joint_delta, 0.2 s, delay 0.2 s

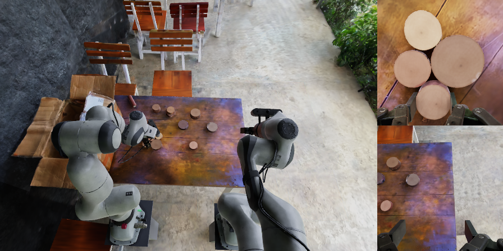R joints -6 -63 -6 -163 -1 126 -9, 350 -345 385, 46 -1 -89, 0 -100 1, 88. L joints 16 14 -18 -150 18 162 36, 426 249 24, -1 1 -100, -82 -57 0, 49. Camera -149 -35 1277, 50 1 -86, 4 -100 1

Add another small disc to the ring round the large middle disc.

R500500500500500500500501 L498504503501504502497538
